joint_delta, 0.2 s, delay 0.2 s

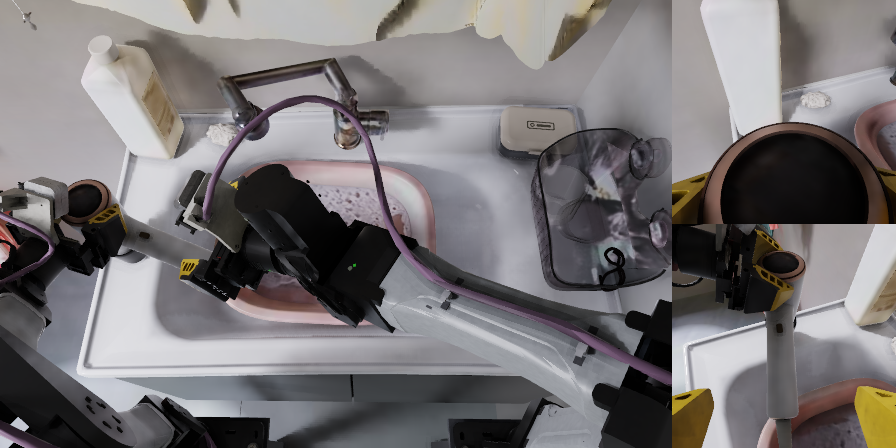R joints 57 90 62 -1 -10 -7, 233 178 215, 33 82 -47, 93 -36 2, 78. L joints 50 80 34 6 61 37, 306 371 149, 91 -28 -31, -29 -96 0, 71. Camera -2 2 760, 41 4 -91, 1 -100 -4

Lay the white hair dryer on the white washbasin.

R493491480469488496501 L499515486454474506459
